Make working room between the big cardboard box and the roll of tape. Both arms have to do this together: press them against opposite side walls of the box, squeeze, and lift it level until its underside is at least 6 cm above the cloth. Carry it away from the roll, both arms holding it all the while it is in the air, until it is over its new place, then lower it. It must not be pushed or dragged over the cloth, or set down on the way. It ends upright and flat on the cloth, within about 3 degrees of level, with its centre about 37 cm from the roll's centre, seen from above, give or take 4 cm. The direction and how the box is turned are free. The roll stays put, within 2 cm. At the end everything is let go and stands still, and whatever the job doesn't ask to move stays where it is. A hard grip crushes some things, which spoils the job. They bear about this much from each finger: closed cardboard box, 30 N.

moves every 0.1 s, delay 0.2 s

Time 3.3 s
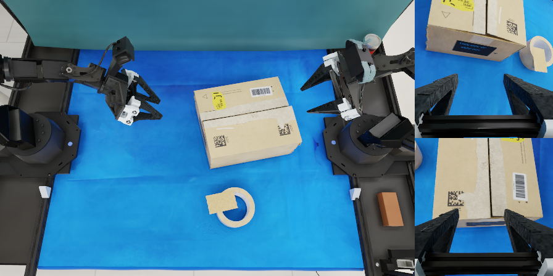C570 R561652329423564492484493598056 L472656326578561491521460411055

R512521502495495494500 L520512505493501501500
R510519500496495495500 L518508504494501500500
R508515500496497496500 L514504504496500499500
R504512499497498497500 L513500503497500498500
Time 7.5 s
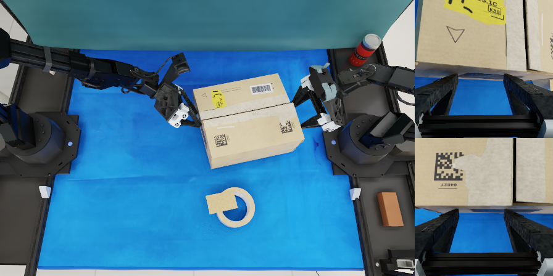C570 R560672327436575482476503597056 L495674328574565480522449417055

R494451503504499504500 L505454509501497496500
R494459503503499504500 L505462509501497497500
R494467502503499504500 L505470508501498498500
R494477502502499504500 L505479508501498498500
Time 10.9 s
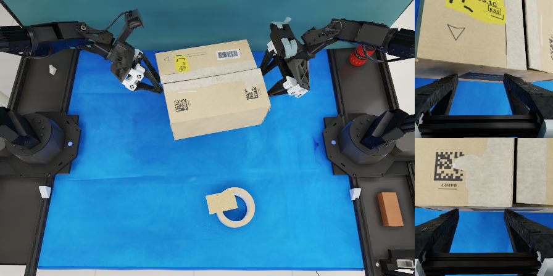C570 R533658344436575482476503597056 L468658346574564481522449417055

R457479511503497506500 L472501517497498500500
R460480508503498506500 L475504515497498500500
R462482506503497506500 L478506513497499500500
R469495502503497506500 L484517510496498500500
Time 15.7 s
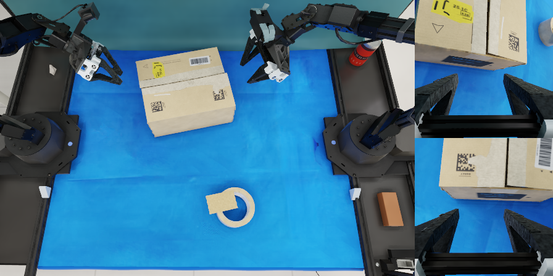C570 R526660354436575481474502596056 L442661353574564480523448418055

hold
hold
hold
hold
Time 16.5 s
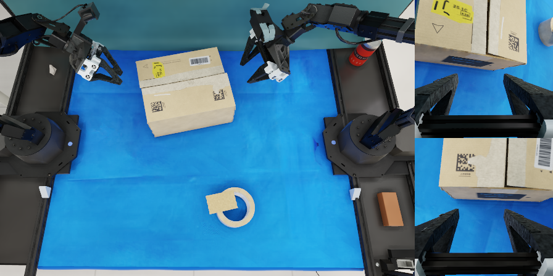C570 R526660355436575481474502596056 L442661353574564480523448418055

done
